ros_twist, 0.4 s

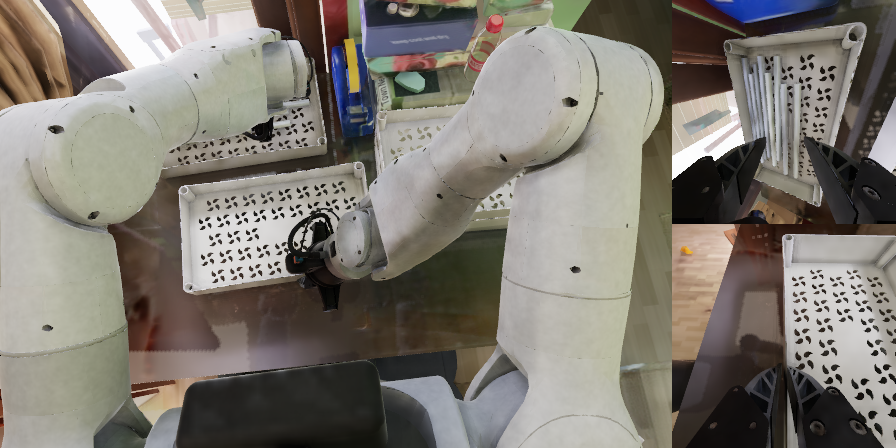R 233 24 62, -2 52 -86, 100 3 -1, 4. L 551 84 122, 33 22 -92, -94 -3 -34, 47. Camera 96 -49 892, 27 1 -96, -11 -99 -4

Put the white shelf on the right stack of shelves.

right_twist: {linear: {x: -0.016, y: -0.041, z: 0.248}, angular: {x: 0.25, y: -0.05, z: 0.55}}
right_gripper: {position: 0.000}
left_twist: {linear: {x: 0.000, y: 0.000, z: 0.000}, angular: {x: 0.00, y: 0.00, z: 0.00}}
left_gripper: {position: 0.048}
